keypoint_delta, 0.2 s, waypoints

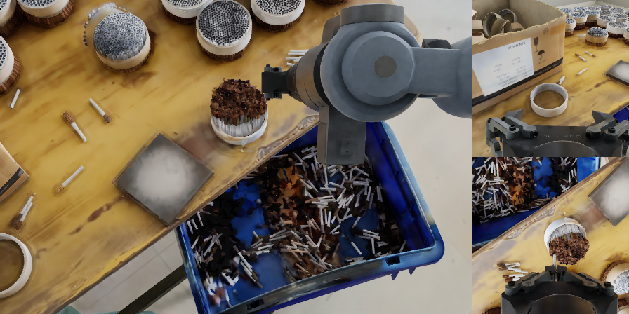R 47 815 380, -27 89 37, -96 -25 -10, 3. L -296 824 68, -6 57 82, 100 0 8, 103. Camera 904, 0 95 33, 100 0 0

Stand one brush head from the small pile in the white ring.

R480505479507497509515502508
